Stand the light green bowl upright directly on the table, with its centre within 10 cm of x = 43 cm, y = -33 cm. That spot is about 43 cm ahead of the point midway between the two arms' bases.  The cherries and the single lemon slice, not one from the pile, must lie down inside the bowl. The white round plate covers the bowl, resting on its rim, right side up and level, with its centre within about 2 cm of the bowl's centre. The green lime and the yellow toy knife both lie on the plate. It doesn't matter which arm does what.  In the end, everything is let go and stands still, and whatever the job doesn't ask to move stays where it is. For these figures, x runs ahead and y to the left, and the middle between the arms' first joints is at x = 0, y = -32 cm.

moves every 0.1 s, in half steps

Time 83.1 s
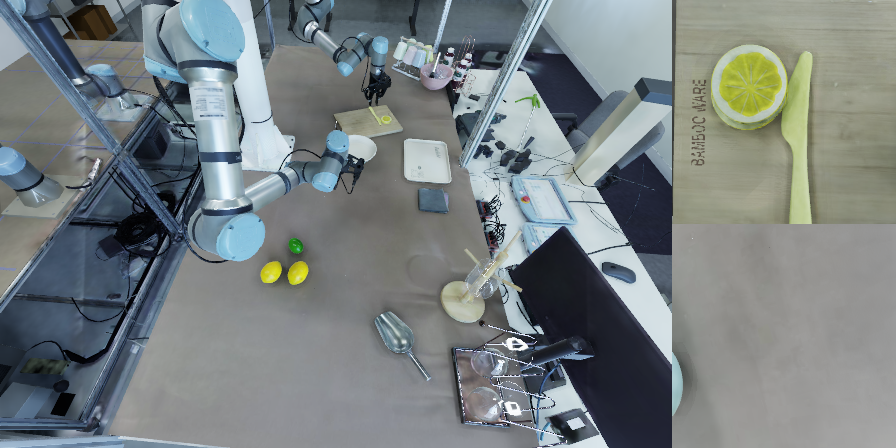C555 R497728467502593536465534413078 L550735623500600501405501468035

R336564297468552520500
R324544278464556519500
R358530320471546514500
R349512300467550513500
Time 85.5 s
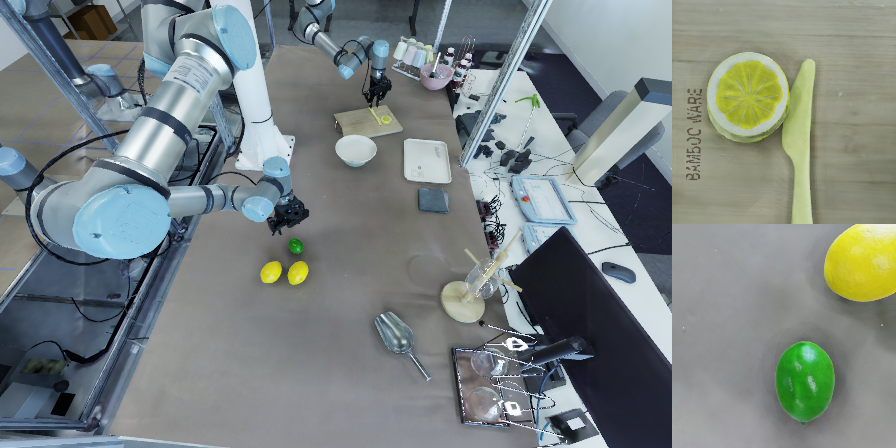C555 R452729406500600500421500439078 L551738621500600501405501468035

L506540476
L505544480
L504546484
L502538489
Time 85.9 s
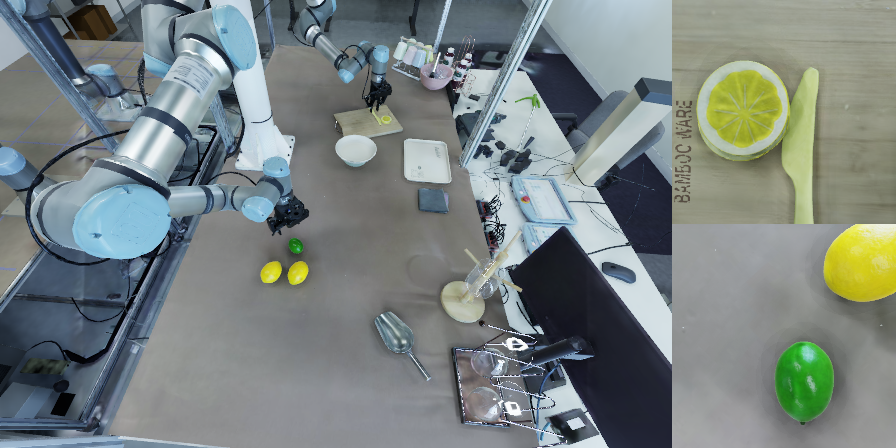C555 R452729406500600500421500439078 L552743618500600501405501468035

L500530492
L500520494
L498512496
L498506496
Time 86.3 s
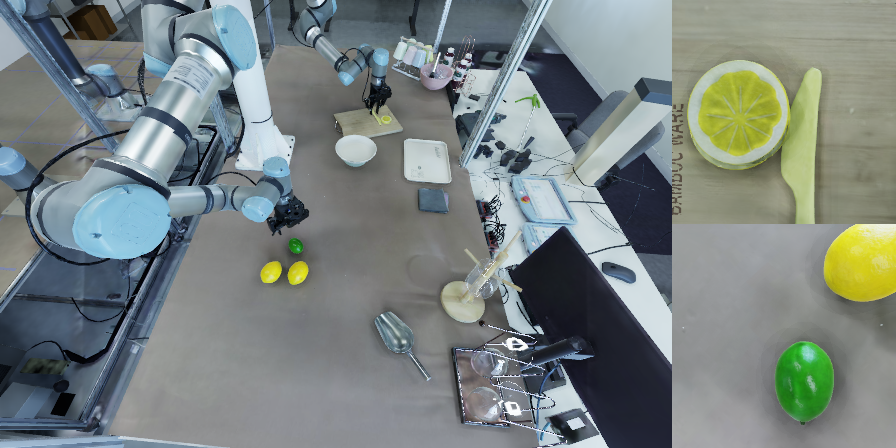C555 R452729406500600500421500439078 L552746618500600501405501468035

L500504497
L500502497499500501466
L500502497499500501466
L500500497499500501466
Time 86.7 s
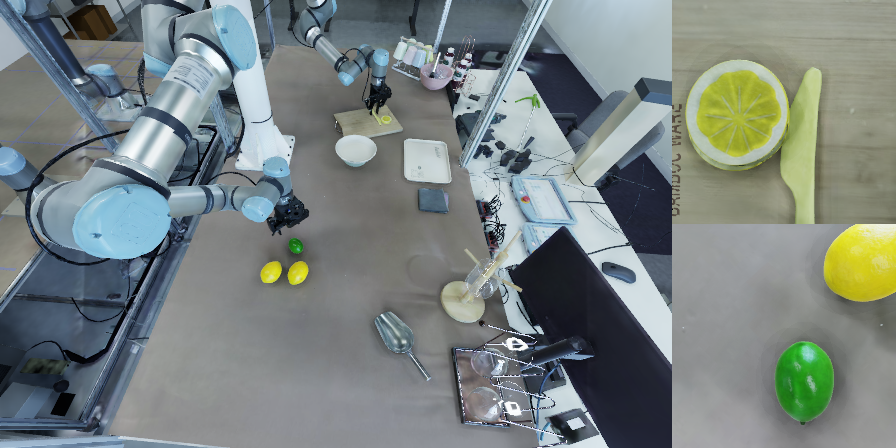C555 R452729406500600500421500439078 L552746618500600501405500468028

L500500497
L500500497499502499479
L501500499499500499486
L501500499499500499486
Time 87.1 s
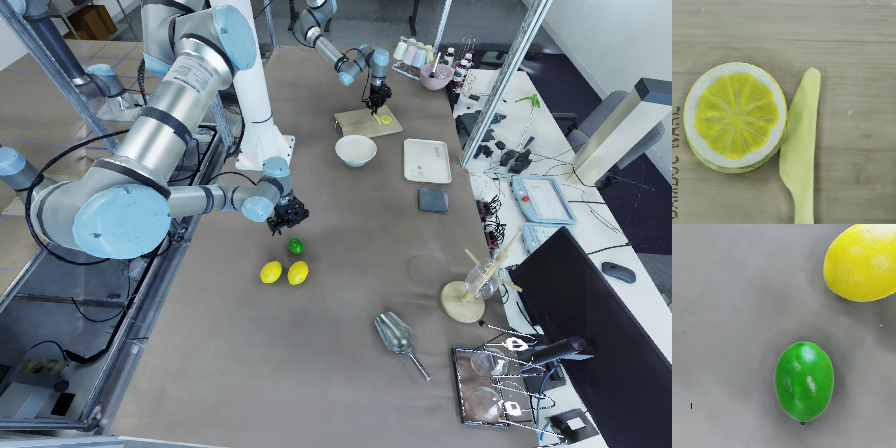C555 R452729406500600500421500439078 L552746617500600500405500468015

L500500500500500500486
hold
hold
hold
hold
